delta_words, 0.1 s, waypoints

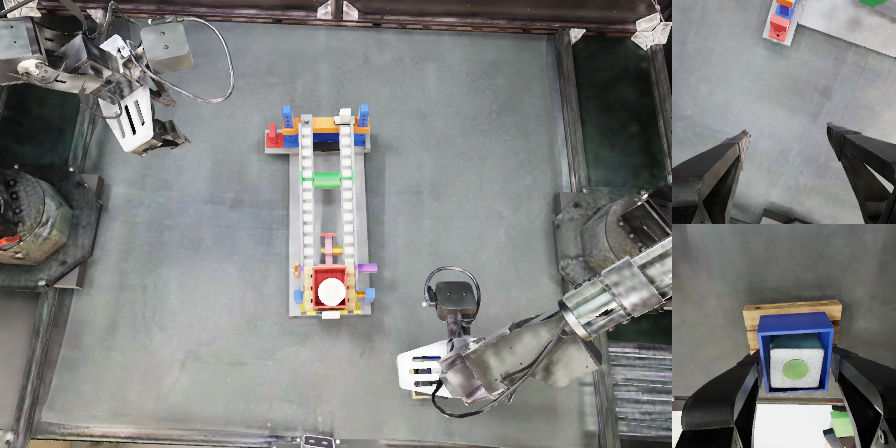R 159 741 -2, -3 100 -2, 100 3 3, 48. L -213 610 334, 38 91 15, 39 -1 -92, 61. Camera 784, 1 96 29, 100 -1 0

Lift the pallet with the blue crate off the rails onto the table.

R right 7 down 11 away 4 tipaway 1 tipright 2 close 45 L away 1 tipaway 0 open 1
